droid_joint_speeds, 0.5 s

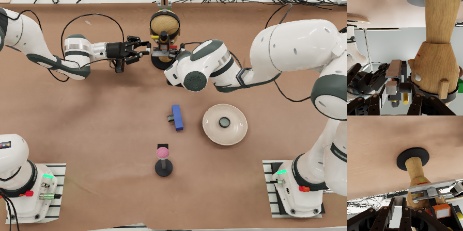R joints 72 15 -22 -124 -88 148 -43, 488 -76 203, 79 6 -61, 8 98 19, 19. L joints 15 53 -37 -108 -89 108 -22, 526 76 189, -4 -98 18, 100 -4 2, 49. Camera -202 -9 1072, 42 -2 -91, -3 -100 1

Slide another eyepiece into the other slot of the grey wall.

[-0.03, 0.00, 0.03, 0.00, 0.00, 0.00, -0.01, 1.00, 0.00, 0.00, 0.00, 0.00, 0.00, 0.00, 0.00, 0.91]
